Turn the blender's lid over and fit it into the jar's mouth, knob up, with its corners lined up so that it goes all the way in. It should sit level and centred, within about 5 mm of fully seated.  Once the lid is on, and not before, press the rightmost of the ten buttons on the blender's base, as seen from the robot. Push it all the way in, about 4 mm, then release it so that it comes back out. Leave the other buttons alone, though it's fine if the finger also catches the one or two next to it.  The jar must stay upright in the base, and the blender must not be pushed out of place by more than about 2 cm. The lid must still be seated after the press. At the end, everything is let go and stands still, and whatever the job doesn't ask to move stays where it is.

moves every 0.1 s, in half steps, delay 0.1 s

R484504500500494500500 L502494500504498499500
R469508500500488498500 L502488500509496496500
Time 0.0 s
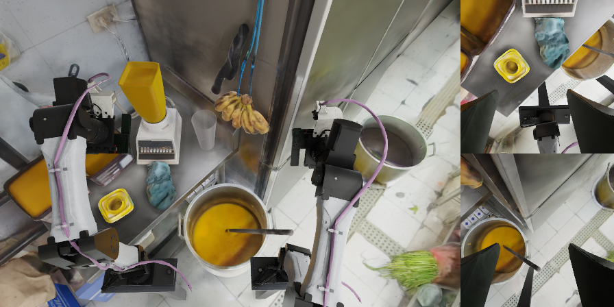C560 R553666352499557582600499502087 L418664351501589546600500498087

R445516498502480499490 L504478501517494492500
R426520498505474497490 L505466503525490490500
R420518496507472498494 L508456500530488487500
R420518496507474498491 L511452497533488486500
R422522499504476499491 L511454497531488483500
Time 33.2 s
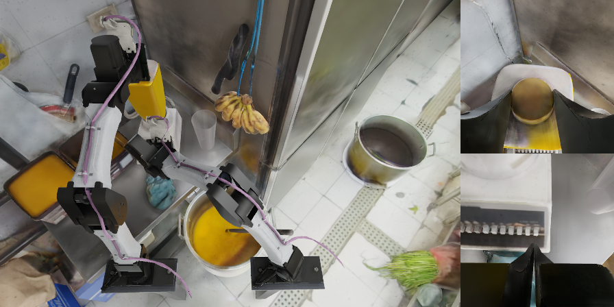C560 R441716381498558581600498504000 L429645414499532595600500501051

L500508502
L500508502
L500506502
L500506502
L500506502
L500504502
L500504502
hold
L500504502
hold
L500504502
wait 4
L500504502
L500506500
L500508500
L499514498
L499516498
L499516498
L499516498
L499516498
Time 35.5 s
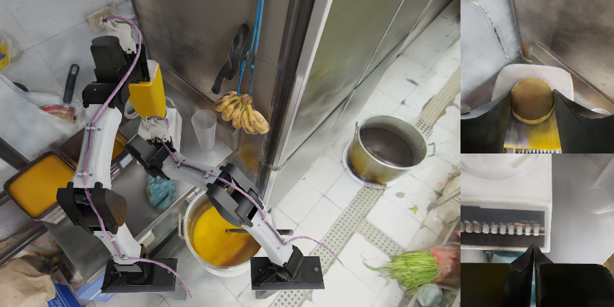C560 R441716381498558581600498504000 L429646413499532595600501501051

L499516498
L499516498
L500516498
L500516498
L499516498
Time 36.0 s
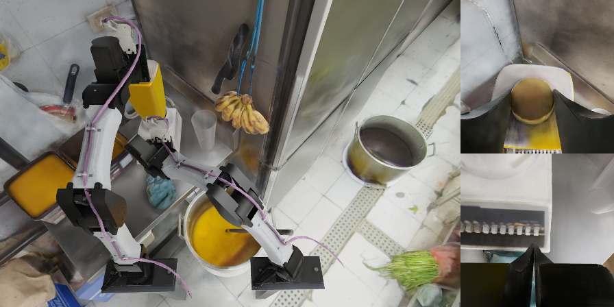C560 R441716381498558581600498504000 L429646413499531595600501501051

L500514498
L500514500
L500514500
L500512500
L500514500
L500514500
L500514500
L500512500
L500508500
L500502500496500499527
L500498500496500499527
R501504504 L500488494498502500523
R502506507 L503484488
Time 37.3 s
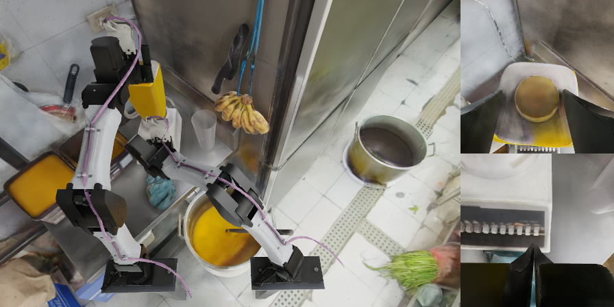C560 R441716381498558581600498504000 L428646412497533594600502502076

R505512514 L504472470
R505516520 L504462452
R507520520 L504452429
R508522517 L503444424507502496500
R504516509 L503444439510500494500
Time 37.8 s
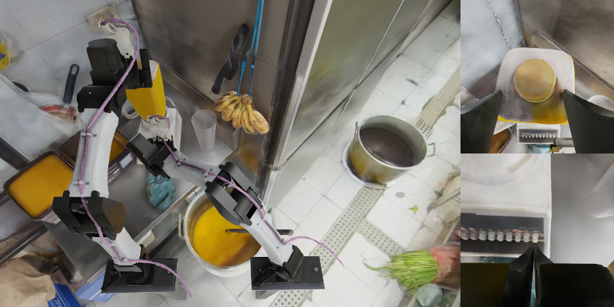C560 R441718383498558582600498503000 L429646405498538593600503501077

R502512507 L503440447514500495500
R502512507 L504434452516500494500
R502512507 L503430447516500494500
R504512507 L504428452518500494500
R504512507 L505424458520500495500
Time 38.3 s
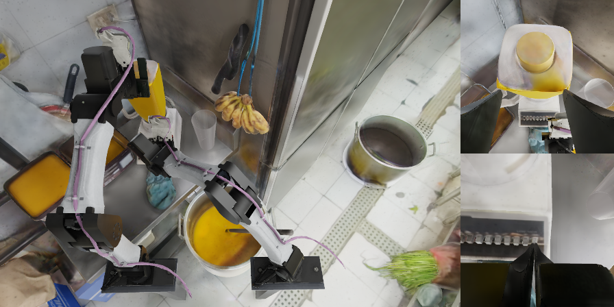C560 R441719384498558582600498504000 L428646396498542591600503501077

R504512507 L504422462520500493500
R504514507 L505420464522500493500
R504514509 L505420464522500493500
R506516510 L505422464522500493500
R506516510 L505422464522500493500
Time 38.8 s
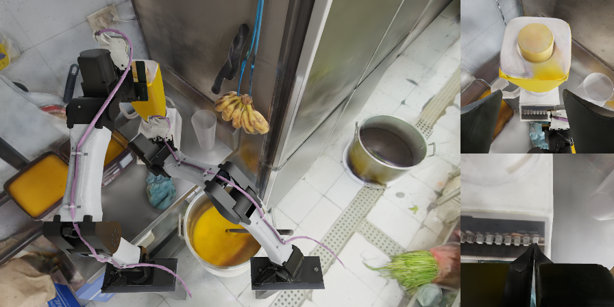C560 R441719384498558582600498504000 L428644392498542590600504500077

R506514510 L506426470522500493500
R506512508 L505428474520500493500
R506512508 L505432479520500493500
R506512508 L505432481520500493500
R507508506 L504428483522500493500
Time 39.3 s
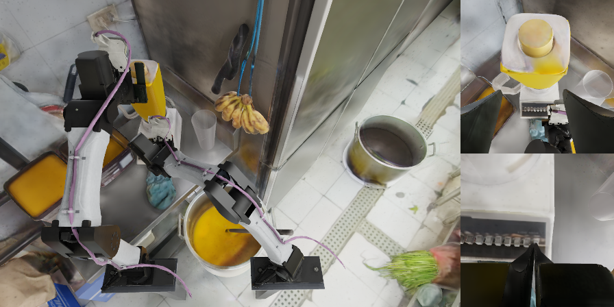C560 R441720385498558581600498504000 L428644390498543590600504500077

R507508506 L506428483522500493500
R507508506 L506432485520500493500
R505508505 L504444491518500492500
R507508506 L503464497512500495500
R507508506 L502486500505500497500
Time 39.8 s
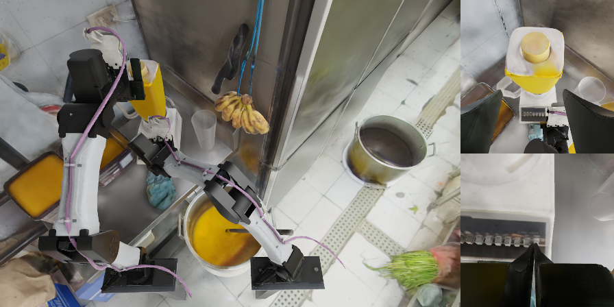C560 R441720385497558581600498505000 L429636388499535594600502500077

R505508505 L501498504
R505508505 L499502504
R507508506 L499502504
R505508505 L499502504
R507508506 L499504504
R505508505 L499504504
R505508505 L500504502
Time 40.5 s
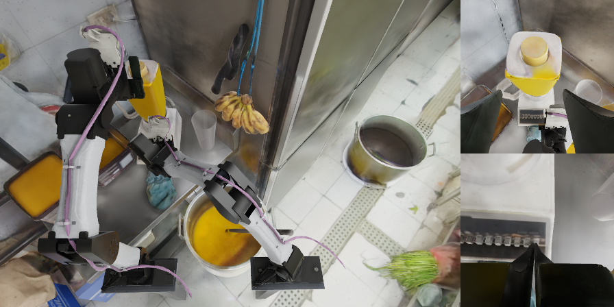C560 R441720385497558581600498505000 L429634388499533594600501500077

R507508506 L500506502
R505508505 L500506502
R505508505 L500504502
R506500500 L500504502
R506492491 L500504502
R506476475500502502514 L500504502
R507460458500500502505 L500504502
R508452444500500500526 L500504502
R503440439501500502522 L500504502
R503434441503500503515
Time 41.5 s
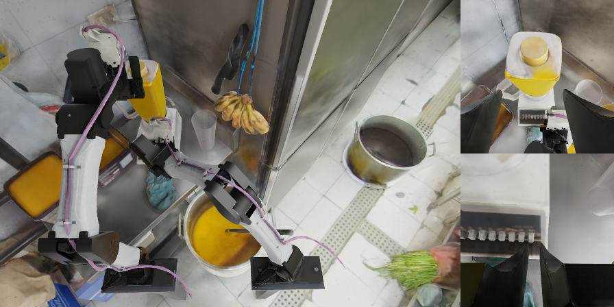C560 R443722382499561580600496504021 L429635388499533594600501500077

R492426444508500508500
R492426450508502508500
R497432456509502506521
R498434460509502506521
R498434460509502506512
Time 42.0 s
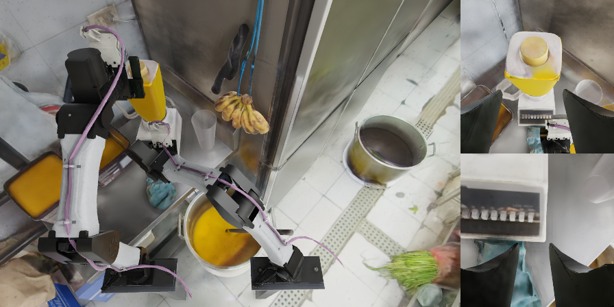C560 R443719376499561579600495504043 L429635388499533594600501500077

R498434460509502506500
R498436460508500508500
R498440467509500506500
R499442471509500506500
R498444475509500506500
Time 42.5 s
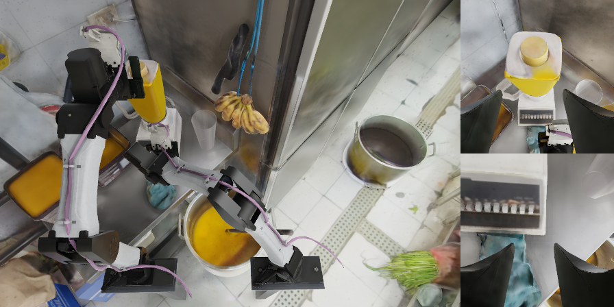C560 R443717374499561579600496504050 L429635388499533594600501500077

R498444475509500506500
R496442476509500506500
R496442476509500506500
R497448481507500506500
R501464490505502505500
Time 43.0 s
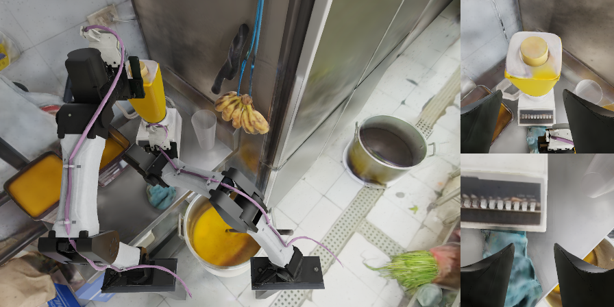C560 R442713371498559580600497505050 L429635388499533594600501500077

R505486497
R504502499
R502508499
R500506500
R500506500
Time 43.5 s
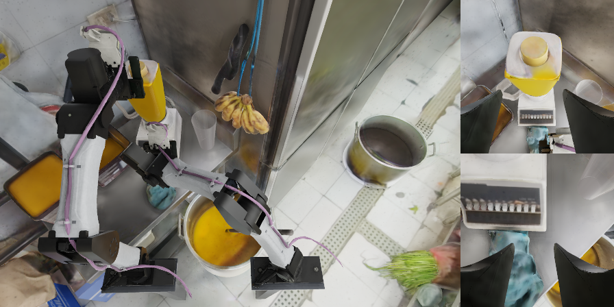C560 R442709371498558582600499503050 L429635388499533594600501500077

R500506500
R500506500
R500504500
R500504500
R498504500
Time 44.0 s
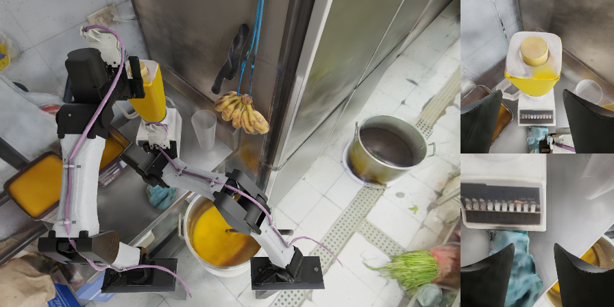C560 R443710371498558582600499503050 L429635388499533594600501500077

hold
hold
hold
hold
hold
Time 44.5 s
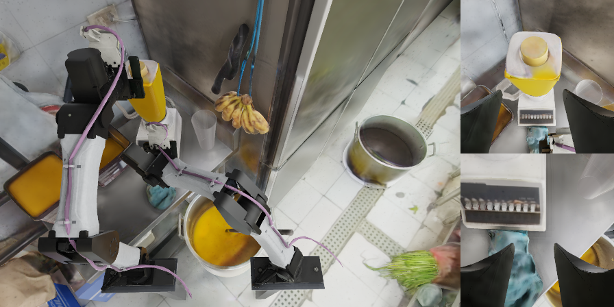C560 R443710371498558582600499503050 L429635388499533594600501500077

done
